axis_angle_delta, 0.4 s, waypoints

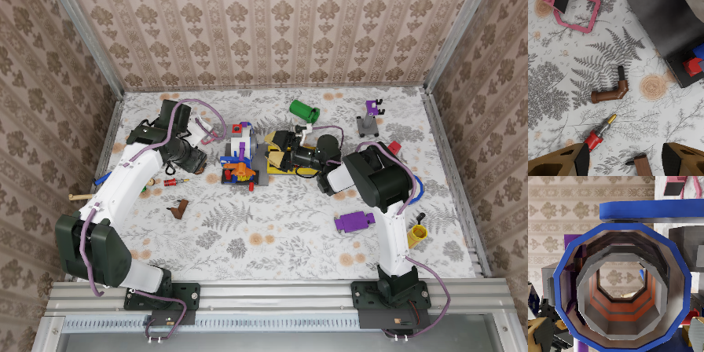R 406 11 117, 33 95 2, 0 2 -100, 78. L 342 226 179, 45 -5 -89, -53 -82 -22, 43. Camera -158 1 948, 49 3 -87, 0 -100 -3

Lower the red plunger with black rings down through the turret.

right position: 0.0 0.0 0.1; rotation: 0.42 -0.91 0.00 0.2; gripper: 8.0
left position: -0.3 7.8 -6.4; rotation: 0.18 0.50 -0.85 35.5; gripper: 4.4
